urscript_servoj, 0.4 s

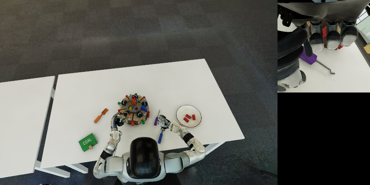R joints -26 -63 48 -1 -85 -17 -10, 327 -155 46, 54 -22 -81, -37 -93 0, 33, tips -13 -74 136, -14 -119 135, 2 -82 86, 16 -84 82, 28 -86 76. L joints 4 32 -15 -36 -11 39 23, 324 119 155, 59 -79 -12, 80 59 10, 29, tips 15 76 136, 13 118 134, 17 82 84, 30 83 78, 44 87 71. Camera -136 10 1121, 56 0 -83, -2 -100 -2
servoj([-0.4496, -1.0924, 0.8339, -0.0187, -1.4894, -0.2884, -0.1743]) # right
rq_move(147) # right
set_thumb([-0.013, -0.074, 0.136]) # right
set_index([-0.014, -0.119, 0.135]) # right
set_middle([0.002, -0.082, 0.086]) # right
set_ring([0.016, -0.084, 0.082]) # right
set_little([0.028, -0.086, 0.076]) # right
servoj([0.0741, 0.5609, -0.2674, -0.6251, -0.1905, 0.6882, 0.4017]) # left
rq_move(159) # left
set_thumb([0.015, 0.076, 0.136]) # left
set_index([0.013, 0.118, 0.134]) # left
set_middle([0.017, 0.082, 0.084]) # left
set_ring([0.030, 0.083, 0.078]) # left
set_little([0.044, 0.087, 0.071]) # left

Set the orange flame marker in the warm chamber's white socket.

servoj([-0.4496, -1.0924, 0.8335, -0.0177, -1.4886, -0.2887, -0.1743]) # right
rq_move(137) # right
servoj([0.1095, 0.6194, -0.1583, -0.5872, -0.2444, 0.6173, 0.3198]) # left
rq_move(144) # left
set_thumb([0.015, 0.077, 0.135]) # left
